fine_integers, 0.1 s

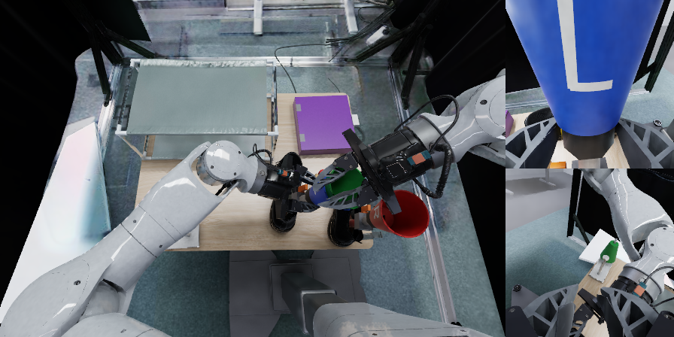R 253 78 390, -33 78 -53, 86 48 19, 25. L 283 48 234, -16 -88 -44, -98 19 -1, 46. Camera 165 202 792, 32 0 -95, -1 -100 0
25271,7784,39005,-10272,-19920,-8046,2497,28300,4772,23370,13657,-16549,8541,4616

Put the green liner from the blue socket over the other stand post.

25249,7801,39001,-10261,-19924,-8035,2600,28243,5152,23634,13382,-16338,8674,143
